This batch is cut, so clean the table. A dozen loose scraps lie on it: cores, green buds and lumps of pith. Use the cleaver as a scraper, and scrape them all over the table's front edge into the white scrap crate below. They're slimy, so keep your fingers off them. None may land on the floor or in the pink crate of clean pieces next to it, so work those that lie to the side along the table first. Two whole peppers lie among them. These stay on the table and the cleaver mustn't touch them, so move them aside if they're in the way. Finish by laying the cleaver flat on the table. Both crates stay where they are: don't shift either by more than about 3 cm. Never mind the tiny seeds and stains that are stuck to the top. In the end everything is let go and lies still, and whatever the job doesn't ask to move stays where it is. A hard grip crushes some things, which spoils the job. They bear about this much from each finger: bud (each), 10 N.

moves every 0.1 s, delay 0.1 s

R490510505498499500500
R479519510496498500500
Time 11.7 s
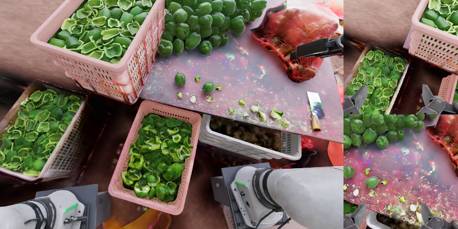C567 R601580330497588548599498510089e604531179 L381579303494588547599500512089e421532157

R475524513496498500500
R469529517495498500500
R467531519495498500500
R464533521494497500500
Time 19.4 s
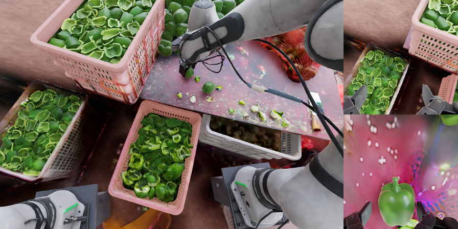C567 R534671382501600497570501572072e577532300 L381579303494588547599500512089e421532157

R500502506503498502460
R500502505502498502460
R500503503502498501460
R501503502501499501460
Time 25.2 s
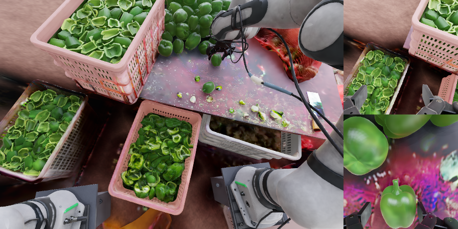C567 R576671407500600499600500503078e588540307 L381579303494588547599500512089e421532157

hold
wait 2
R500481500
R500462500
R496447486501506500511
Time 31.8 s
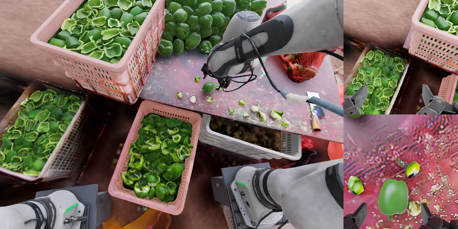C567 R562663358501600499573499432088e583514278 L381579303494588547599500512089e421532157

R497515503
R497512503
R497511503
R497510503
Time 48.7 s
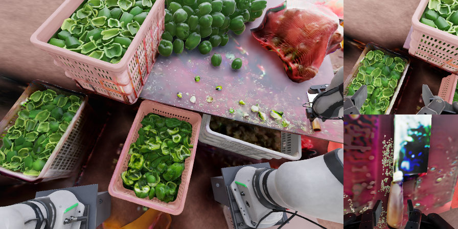C567 R701670314541589479589457489046e618521286 L381579303494588547599500512089e421532157

R507510504
R507510504
R507510504
R506510505
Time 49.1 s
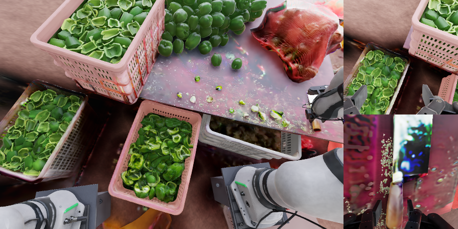C567 R702671314541589479589456489046e618522288 L381579303494588547599500512089e421532157

R505510505
R504510505
R504511505
R504511505
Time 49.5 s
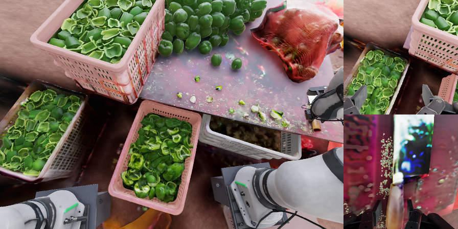C567 R702673314541589479589456489046e619523289 L381579303494588547599500512089e421532157

R500500500500500500500
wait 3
R500501500500500500460
R500502500500500500460
R500502500500500500460
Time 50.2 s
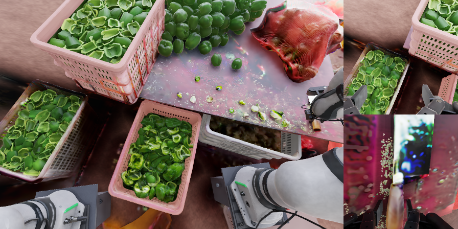C567 R702673314541589479589456489039e619523289 L381579303494588547599500512089e421532157

R500502500500500500467
R500502500500500500473
R500502500500500500473
R500502500500500500473
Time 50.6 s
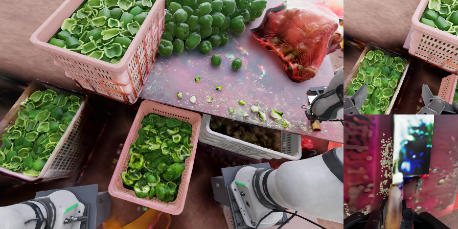C567 R702673314541589479589456489028e619523288 L381579303494588547599500512089e421532157

R500502500
R500502500
R500502500
R500483500501500506490
R501464500501500513490
R492446501502501519490
R484429503503500523490
R470431506504500520490
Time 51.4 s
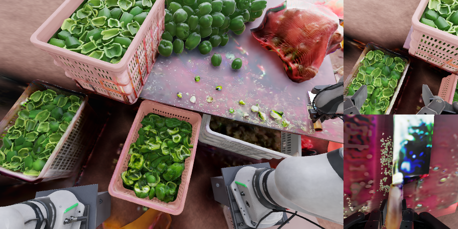C567 R702669313530593478593466487028e621520282 L381579303494588547599500512089e421532157

R458441509504500517490
R448456510503500514490
R456471506502499511490
R455479504502499509490
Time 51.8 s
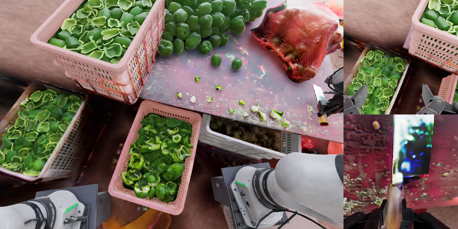C567 R693656316516597480597481484028e618512270 L381579303494588547599500512089e421532157

R454482503502500509490
R448481505502501509490
R455480505502500508490
R454479506502500507490
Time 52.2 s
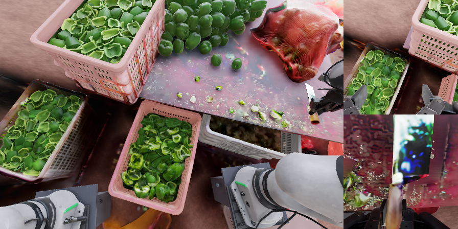C567 R681655318509598481598487484028e615510266 L381579303494588547599500512089e421532157

R452479506503501507490
R447479506503502508490
R455479505502502507490
R454479505502502507490
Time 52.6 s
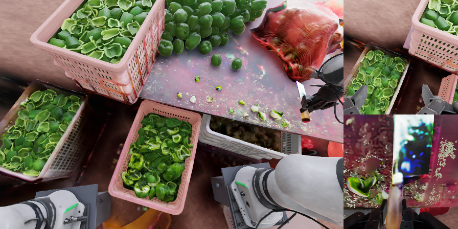C567 R669654320504598481598493483028e612508264 L381579303494588547599500512089e421532157

R452479506503503507490
R447479507503503507490
R456480505502502506490
R454480505502502507490
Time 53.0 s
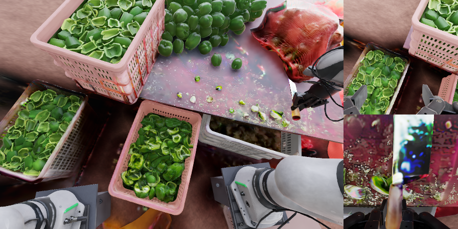C567 R657653322498598482598498481028e609507261 L381579303494588547599500512089e421532157

R452480505503503507490
R448480506503503508490
R456480505503502506490
R455480505503502507490
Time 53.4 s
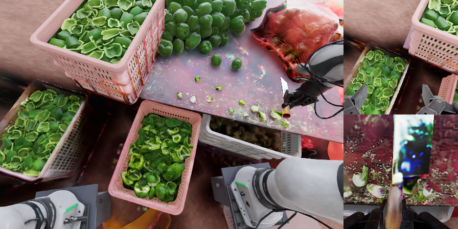C567 R645652324493598483598504479028e607506259 L381579303494588547599500512089e421532157

R453480505503502507490
R448480506503502508490
R456480505502502506490
R454480505502502507490
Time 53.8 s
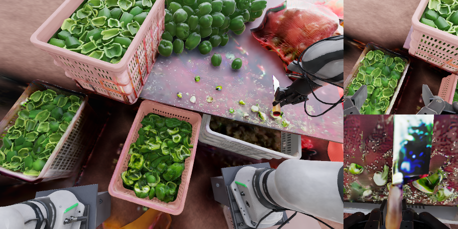C567 R633651326488598485597509477028e604505256 L381579303494588547599500512089e421532157

R452480505503502507490
R448480506503502508490
R457480504503501506490
R455480505503502507490
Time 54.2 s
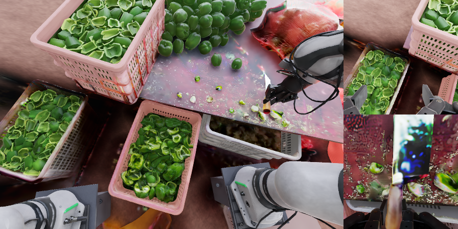C567 R621651328483597486596514475028e602505255 L381579303494588547599500512089e421532157

R453480505503502507490
R448480506503502508490
R457481505503501507490
R455481505503501507490
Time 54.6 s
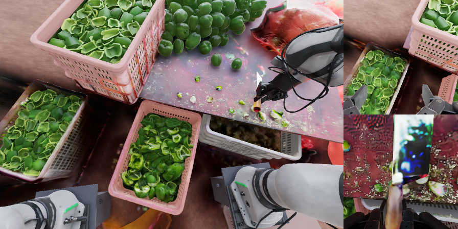C567 R609650329477597488595519474028e600504254 L381579303494588547599500512089e421532157

R453481505503502507490
R448481507503502508490
R457482505503502507490
R456482506504502507490
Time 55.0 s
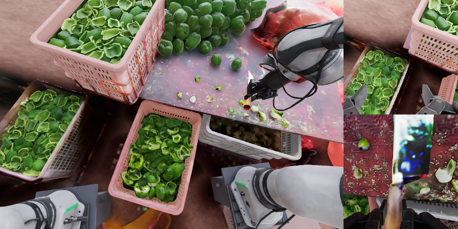C567 R597649331472595489593524472028e599504253 L381579303494588547599500512089e421532157

R455482507504502507490
R449481509504502507490
R458482508504502506490
R457483509505502506490
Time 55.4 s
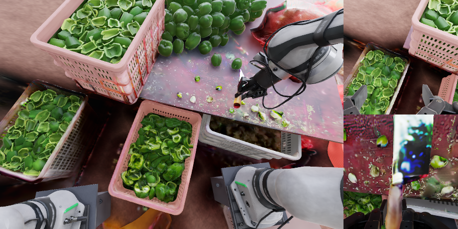C567 R586648332467594490591529470028e597504253 L381579303494588547599500512089e421532157

R455483511505502506490
R450483513505502507490
R459484510504502506490
R457485512504502506490
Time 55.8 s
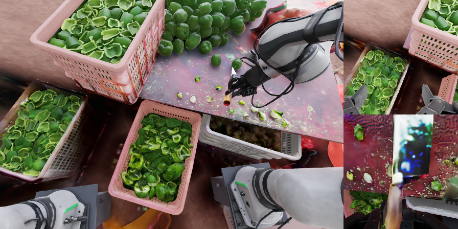C567 R574647334462592493589534469028e595504253 L381579303494588547599500512089e421532157

R456485515504502506490
R450486518504503507490
R457487517504502506490
R455487521504502506490
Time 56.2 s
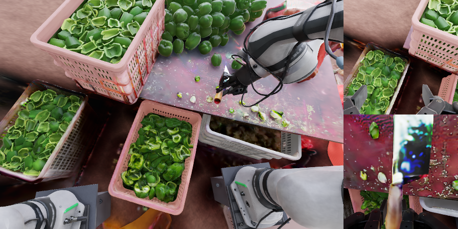C567 R563646336459591496587538467028e594504254 L381579303494588547599500512089e421532157

R453487524504502507490
R448487527504503508490
R456487524503502507490
R455488526503502506490
